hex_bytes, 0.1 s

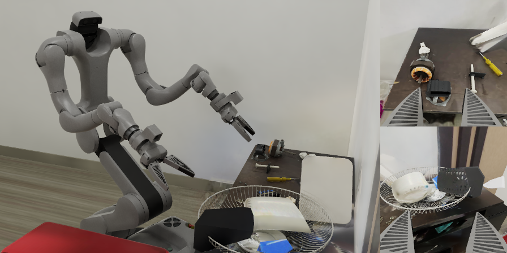R -36 668 1292, 67 43 -60, -67 -1 -75, 119. L 277 708 1819, 67 70 -24, -32 -2 -95, 81. Base. Camera 820, 0 34 94, 100 0 0

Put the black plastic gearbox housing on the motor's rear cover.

80080080080080080001B8027F7800800800800514800800800
